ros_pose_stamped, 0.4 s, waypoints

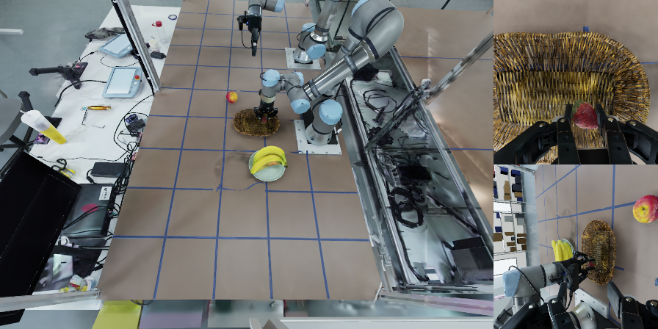R 395 34 310, 0 82 -58, 1 -58 -82, 54. L 321 294 62, 0 -4 -100, -100 0 0, 33. Camera 454 1131 1030, -3 -48 -88, -100 -1 4
right_pose: {position: {x: 0.3954, y: 0.0340, z: 0.3097}, orientation: {x: -0.888, y: -0.004, z: 0.000, w: 0.460}}
right_gripper: {position: 0.0542}
left_pose: {position: {x: 0.3209, y: 0.2943, z: 0.0619}, orientation: {x: 0.707, y: -0.707, z: 0.015, w: 0.011}}
left_gripper: {position: 0.0334}

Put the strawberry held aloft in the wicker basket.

right_pose: {position: {x: 0.3954, y: 0.0340, z: 0.3098}, orientation: {x: -0.888, y: -0.004, z: 0.000, w: 0.460}}
right_gripper: {position: 0.0538}
left_pose: {position: {x: 0.3158, y: 0.3033, z: 0.0567}, orientation: {x: 0.710, y: -0.704, z: 0.002, w: -0.002}}
left_gripper: {position: 0.0000}
